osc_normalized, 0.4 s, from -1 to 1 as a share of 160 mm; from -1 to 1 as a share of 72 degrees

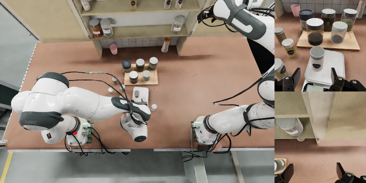R 627 -434 476, 36 1 -93, 3 -100 0, 84. L 179 29 149, 81 4 -59, 5 -100 1, 65. Camera -92 24 1048, 36 1 -93, -1 -100 -1

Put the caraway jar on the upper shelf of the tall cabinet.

[-0.002, 0.000, -0.005, 0.000, 0.002, -0.001, -1.00, 0.003, -0.002, 0.002, -0.003, 0.000, 0.002, -0.54]
